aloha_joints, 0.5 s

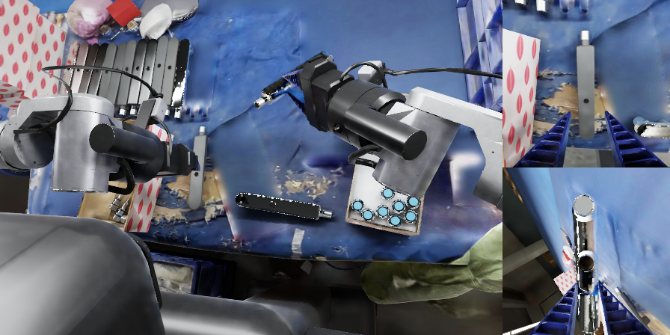R joints -44 -78 55 -124 -44 17 53, 429 -84 122, 60 62 -51, -60 -9 -80, 29. L joints -76 62 -63 -133 78 91 -4, 280 130 85, 15 1 -99, 6 -100 0, 47. Camera 143 -204 707, 21 30 -93, 6 -96 -29
[-1.322, 1.075, -1.092, -2.325, 1.367, 1.587, -0.069, 0.46, -0.776, -1.357, 0.958, -2.160, -0.766, 0.290, 0.925, 0.28]

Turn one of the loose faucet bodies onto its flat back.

[-1.322, 1.075, -1.092, -2.325, 1.367, 1.587, -0.069, 0.47, -1.221, -1.161, 1.236, -2.093, -1.057, 0.785, 0.396, 0.00]
